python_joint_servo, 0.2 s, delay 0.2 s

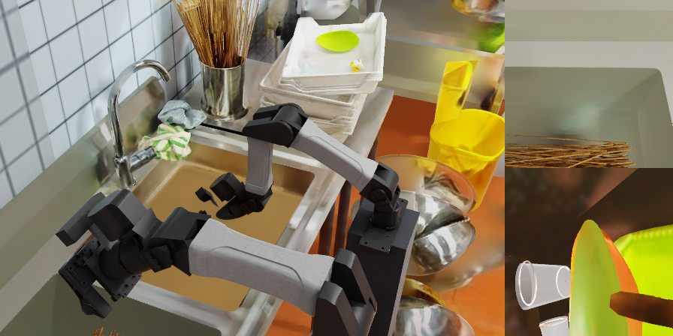R joints 2 156 68 43 -36 45, 439 -168 80, 55 60 -57, -20 -57 -79, 28. L joints 1 71 73 -41 0 0, 338 311 497, 76 1 -65, 2 -100 0, 72. Camera -166 816 1287, 33 -71 -62, -91 -42 0
right.servo_j([0.028, 2.721, 1.180, 0.751, -0.630, 0.787])
right.gripper.move(0.028)
left.servo_j([0.019, 1.247, 1.266, -0.721, 0.003, -0.002])
left.gripper.move(0.072)

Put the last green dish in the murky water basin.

right.servo_j([-0.033, 2.249, 1.009, 0.326, -0.561, 0.637])
left.gripper.move(0.073)
